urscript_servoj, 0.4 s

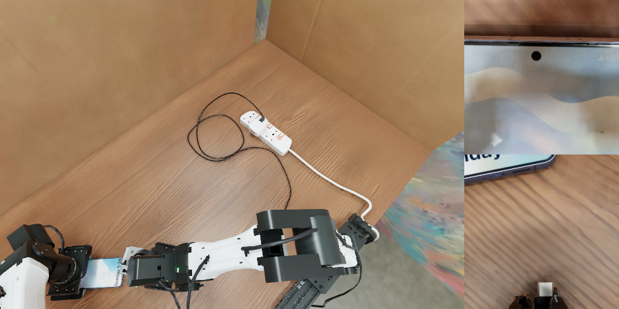R joints 51 120 73 -11 8 12, 328 125 28, 44 35 -83, 62 -79 0, 10. L joints 1 132 100 -57 -4 -50, 440 272 18, 0 6 -100, 77 -64 -4, 75. Camera 147 0 773, 33 -32 -89, -69 -72 0
servoj([0.8924, 2.1013, 1.2766, -0.1922, 0.1377, 0.2047]) # right
rq_move(228) # right
servoj([0.0232, 2.3024, 1.7390, -1.0005, -0.0715, -0.8677]) # left
rq_move(46) # left

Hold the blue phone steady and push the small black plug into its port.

servoj([0.8727, 2.1493, 1.3526, -0.1215, 0.0602, 0.0649]) # right
rq_move(255) # right
servoj([0.0229, 2.2725, 1.6990, -0.9670, -0.0753, -0.8501]) # left
rq_move(64) # left
